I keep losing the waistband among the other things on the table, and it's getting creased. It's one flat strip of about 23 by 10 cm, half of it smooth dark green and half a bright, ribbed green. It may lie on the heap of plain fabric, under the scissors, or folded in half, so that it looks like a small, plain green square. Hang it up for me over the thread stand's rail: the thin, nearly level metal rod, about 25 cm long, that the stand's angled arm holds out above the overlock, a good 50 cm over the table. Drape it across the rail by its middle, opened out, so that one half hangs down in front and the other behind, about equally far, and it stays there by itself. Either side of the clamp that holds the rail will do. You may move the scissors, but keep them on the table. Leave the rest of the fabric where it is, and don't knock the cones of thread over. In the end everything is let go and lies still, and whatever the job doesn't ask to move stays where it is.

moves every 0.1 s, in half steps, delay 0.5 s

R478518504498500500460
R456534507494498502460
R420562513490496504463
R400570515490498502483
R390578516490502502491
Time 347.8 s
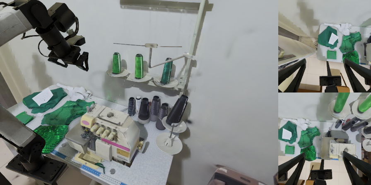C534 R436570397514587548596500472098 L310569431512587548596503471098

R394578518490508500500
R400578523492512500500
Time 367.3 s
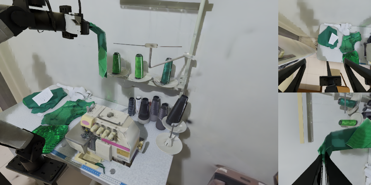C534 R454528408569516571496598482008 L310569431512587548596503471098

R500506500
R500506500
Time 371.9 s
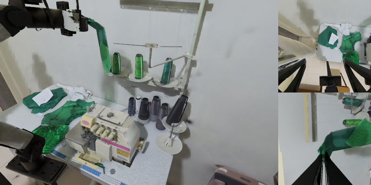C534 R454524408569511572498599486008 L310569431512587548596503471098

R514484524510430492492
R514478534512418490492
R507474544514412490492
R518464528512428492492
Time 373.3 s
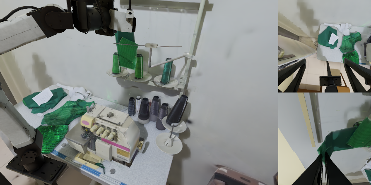C534 R483519401533504594495600497008 L310569431512587548596503471098

R437526429500482494492
R437544437500482492492
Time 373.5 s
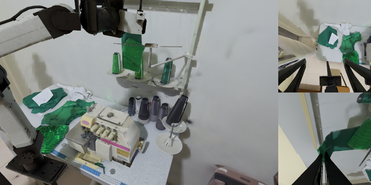C534 R490518394534504594493600498008 L310569431512587548596503471098

R445548445500480486492
R455562457498482482492
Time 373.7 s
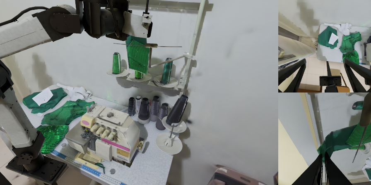C534 R493518387533503594492600500008 L310569431512587548596503471098

R462570465496482478492
R472576480494484472492
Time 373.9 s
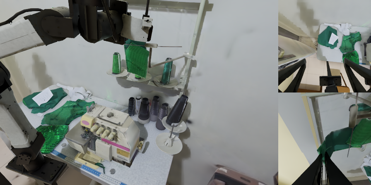C534 R492518381533503595491600500008 L310569431512587548596503471098

R478578490492486466492
R488580508491490464492
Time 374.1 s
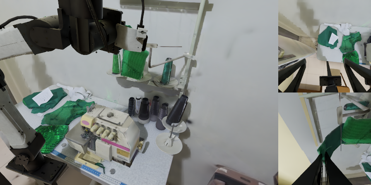C534 R488524373530503595489599501008 L310569431512587548596503471098

R496580520491494462492
R504566530491498464492
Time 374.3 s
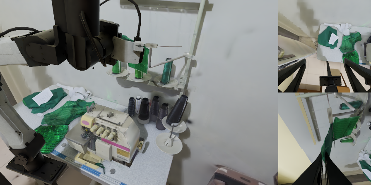C534 R486530369528502596489599501008 L310569431512587548596503471098

R509554540492500466492
R513528536492504468492
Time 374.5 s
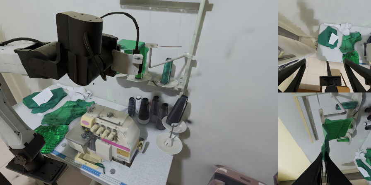C534 R485537367525502597491600500008 L310569431512587548596503471098

R514516528494506472492
R512502516496506480492
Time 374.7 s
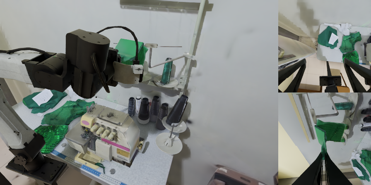C534 R485543367524503597495600499008 L310569431512587548596503471098

R508500508498504484492
R504498504498504490492
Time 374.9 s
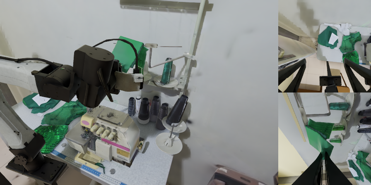C534 R485552370522503597500600497008 L310569431512587548596503471098

R502502504498502494492
R500504504
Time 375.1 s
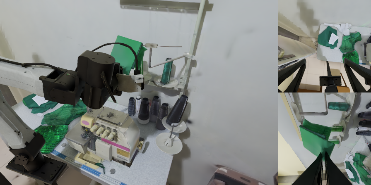C534 R486556373522504597506600495008 L310569431512587548596503471098

R500504504
R500502504
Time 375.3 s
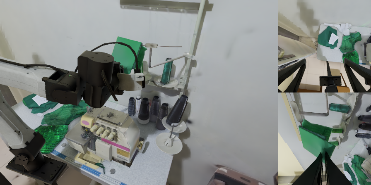C534 R486556374523503597510599494008 L310569431512587548596503471098

R498502502
hold
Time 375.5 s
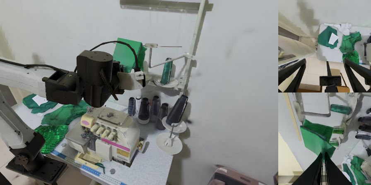C534 R487555374524503597512599494008 L310569431512587548596503471098

hold
hold
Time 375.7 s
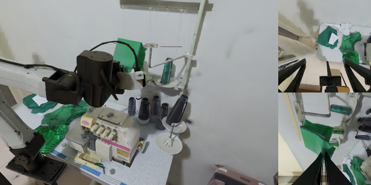C534 R487555374524503597513599494008 L310569431512587548596503471098

hold
hold
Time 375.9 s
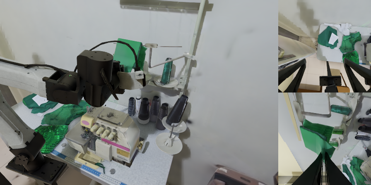C534 R487555374524503597513599493008 L310569431512587548596503471098

hold
hold
